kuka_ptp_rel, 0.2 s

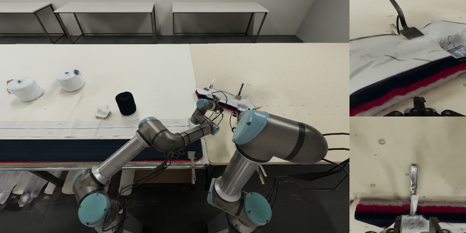R joints 65 -79 133 -189 -91 1, 571 -479 132, 63 -32 -71, 45 89 0, 40. L joints 39 -15 37 -165 -94 -177, 754 -388 41, 45 -66 -60, -83 -56 0, 0. Camera -123 8 940, 66 -1 -75, -1 -100 0

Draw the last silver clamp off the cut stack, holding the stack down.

R: PTP_REL {A1 -0.09, A2 -0.08, A3 0.04, A4 0.07, A5 0.08, A6 -0.14}
R: GRIP(39.5)
L: PTP_REL {A1 -0.01, A2 -0.07, A3 0.07, A4 0.00, A5 0.01, A6 -0.01}
